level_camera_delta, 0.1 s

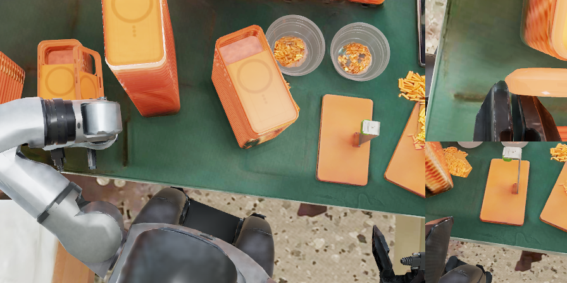R 278 709 -14, -7 61 79, 100 7 3, 81. L -213 881 150, -25 97 5, -11 -8 99, 2. Camera 956, 0 99 16, 100 0 0

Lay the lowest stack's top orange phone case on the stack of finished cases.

R500500500 L505465523519490484498
